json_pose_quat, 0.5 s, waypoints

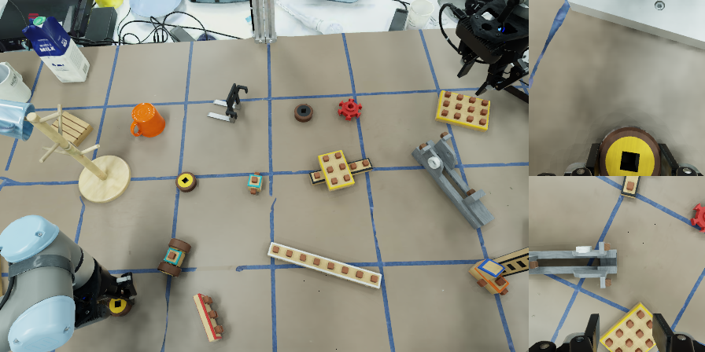R 622 -413 247, 0 0 -100, 90 44 0, 49. L 241 343 13, -24 -8 -97, -31 95 0, 52. Camera 177 -20 802, 42 4 -91, -2 -100 -5
{"right": {"position": [0.622, -0.413, 0.247], "rotation": [0.002, -0.527, -0.850, 0.000], "gripper": 0.049}, "left": {"position": [0.241, 0.343, 0.013], "rotation": [0.127, 0.156, -0.979, 0.019], "gripper": 0.052}}

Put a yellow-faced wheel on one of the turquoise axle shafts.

{"left": {"position": [0.240, 0.343, 0.044], "rotation": [0.128, 0.156, -0.979, 0.019], "gripper": 0.012}}
